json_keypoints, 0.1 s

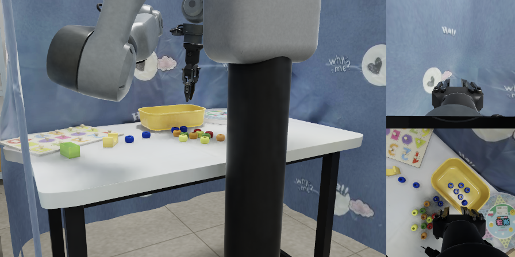R 489 -106 114, 12 3 -99, 70 -71 6, 41. L 476 315 303, 81 57 -8, 58 -82 0, 39. Camera -556 464 268, 85 -48 -22, -49 -87 0
{"right": {"points": [475.3, -109.8, 233.0, 468.2, -84.7, 112.0, 510.6, -128.1, 115.7]}, "left": {"points": [378.0, 245.9, 312.8, 492.9, 290.6, 303.0, 458.7, 339.0, 302.9]}}

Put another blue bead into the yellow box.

{"right": {"points": [452.9, -89.6, 222.8, 444.9, -64.0, 102.0, 487.8, -107.1, 105.3]}, "left": {"points": [378.1, 246.1, 313.1, 493.0, 290.6, 303.3, 458.7, 339.4, 303.2]}}
